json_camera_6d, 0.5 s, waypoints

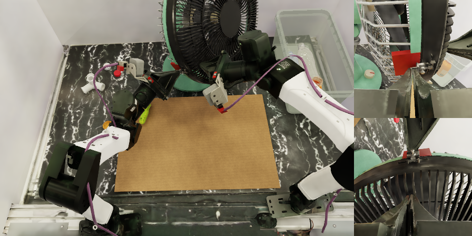R 77 -150 824, -83 1 56, -45 -61 -66, 0. L -8 -136 857, 61 -78 12, 60 36 -72, 0. Camera 942, -5 -50 -86
{"right": {"position": [0.077, -0.150, 0.824], "rotation": [-0.331, 0.795, -0.507, -0.450, -0.606, -0.656], "gripper": 0.000}, "left": {"position": [-0.008, -0.136, 0.857], "rotation": [-0.516, -0.513, -0.686, 0.599, 0.356, -0.717], "gripper": 0.000}}

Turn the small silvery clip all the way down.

{"right": {"position": [0.100, -0.143, 0.803], "rotation": [-0.334, 0.794, -0.508, -0.449, -0.608, -0.655], "gripper": 0.000}, "left": {"position": [-0.026, -0.106, 0.855], "rotation": [-0.512, -0.509, -0.692, 0.609, 0.353, -0.710], "gripper": 0.000}}
